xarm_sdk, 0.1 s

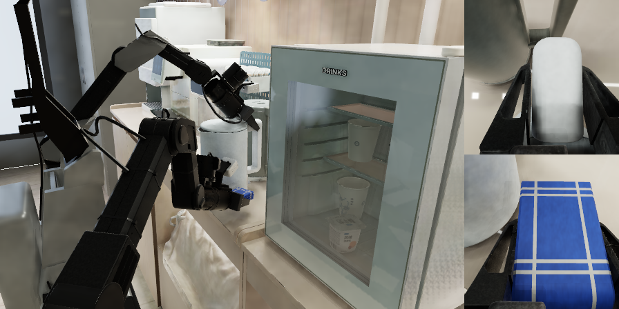R 423 79 46, 82 42 -39, 46 -89 1, 52. L 540 209 207, 71 4 -70, 6 -100 0, 32. Camera -4 -720 494, 43 84 -33, 89 -45 1
right.set_servo_cartesian([422.8, 79.1, 46.2, 178.4, -66.8, 29.0])
right.set_gripper_position(483)
left.set_servo_cartesian([539.8, 209.0, 206.6, -179.8, -45.2, 3.1])
left.set_gripper_position(302)

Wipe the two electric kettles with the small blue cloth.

right.set_servo_cartesian([424.9, 78.7, 132.6, 179.6, -65.8, 27.9])
right.set_gripper_position(100)
left.set_servo_cartesian([530.2, 204.1, 183.5, -179.4, -41.3, 1.9])
left.set_gripper_position(0)
